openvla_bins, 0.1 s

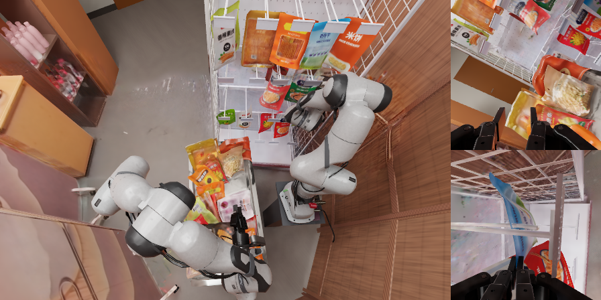R 506 -222 1396, 8 3 100, -6 100 -3, 4. L 57 275 979, -7 -85 52, 48 43 77, 35. Camera 1275, 1 -42 -91

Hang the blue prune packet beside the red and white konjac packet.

128 128 128 128 128 128 0 128 128 128 128 128 128 99
